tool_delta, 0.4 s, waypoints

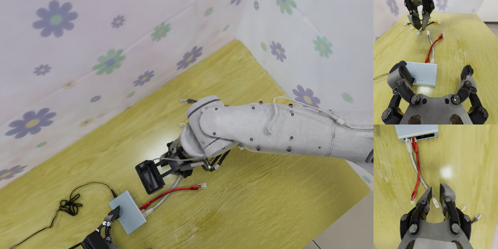R -47 697 74, -40 89 -23, -48 1 87, 18. L -129 708 -76, 73 23 64, 66 -1 -75, 120. Camera 758, -1 96 26, 100 1 0

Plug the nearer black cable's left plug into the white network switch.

R449530478495500506501 L482508498499495499501
